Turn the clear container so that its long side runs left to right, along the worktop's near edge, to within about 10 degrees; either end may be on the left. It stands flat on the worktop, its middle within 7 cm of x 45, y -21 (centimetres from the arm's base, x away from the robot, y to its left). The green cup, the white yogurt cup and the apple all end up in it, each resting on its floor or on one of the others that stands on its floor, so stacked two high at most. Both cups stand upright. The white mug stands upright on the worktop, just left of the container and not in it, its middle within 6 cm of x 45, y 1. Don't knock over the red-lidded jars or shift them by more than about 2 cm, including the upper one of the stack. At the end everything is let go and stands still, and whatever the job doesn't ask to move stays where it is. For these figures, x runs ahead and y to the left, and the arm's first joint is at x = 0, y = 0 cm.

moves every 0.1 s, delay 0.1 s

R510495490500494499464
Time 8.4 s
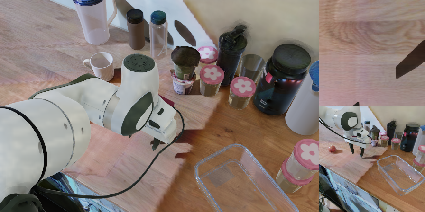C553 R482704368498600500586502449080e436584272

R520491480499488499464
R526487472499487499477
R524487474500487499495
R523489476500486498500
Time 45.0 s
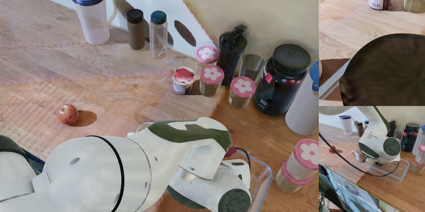C553 R525710357493575565600500509074e450585275

R502507500
R501504500
hold
hold
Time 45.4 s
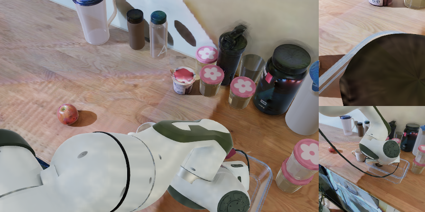C553 R525712357494575565600500509074e452586277

hold
hold
hold
hold
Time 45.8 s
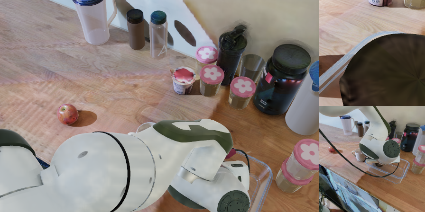C553 R525712357494575565600500509074e452586277

hold
hold
R501500500500500500514
R501500500500500500506
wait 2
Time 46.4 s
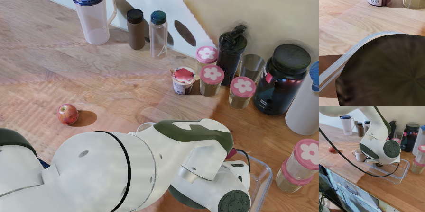C553 R526712357494575565600500509078e452586277

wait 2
R500491488
R501482476
R501469463
R501465458
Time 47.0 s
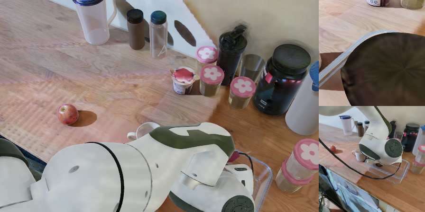C553 R527708351494575565600500509078e448585271

R500470463
R500474470498500500500
R497477491492506500500
R495475507486512500500
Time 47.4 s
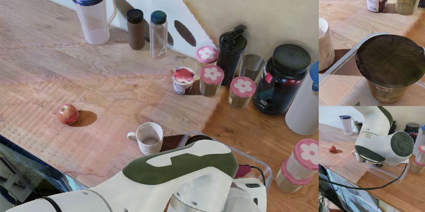C553 R528696337495576564600501507078e437585259

R492480524483514499500
R493488527484514500500
R496494529485513501500
R497494532486512502500
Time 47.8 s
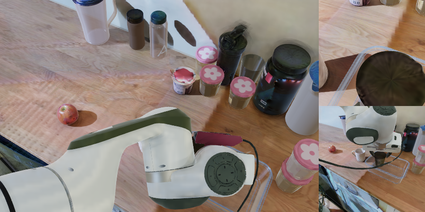C553 R525689346505588547599500488078e429585260

R497495532487512503500
R496495531488512503500
R495496532490512502500
R493497534493512502500
